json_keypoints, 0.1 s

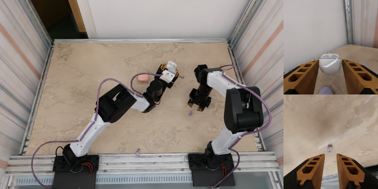R 258 -264 50, -12 7 -99, -55 -84 1, 26. L 443 -143 130, 88 -47 10, -44 -87 -22, 49. Camera -177 17 950, 49 -1 -87, -2 -100 1
{"right": {"points": [271.8, -272.3, 169.2, 270.4, -245.1, 50.1, 245.4, -283.5, 50.4]}, "left": {"points": [338.2, -87.0, 118.3, 428.1, -173.5, 122.4, 458.8, -113.4, 137.3]}}

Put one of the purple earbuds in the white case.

{"right": {"points": [269.3, -270.4, 165.5, 271.2, -244.9, 46.1, 244.0, -282.0, 46.6]}, "left": {"points": [338.3, -87.1, 118.5, 437.7, -155.0, 127.3, 449.3, -132.1, 132.9]}}
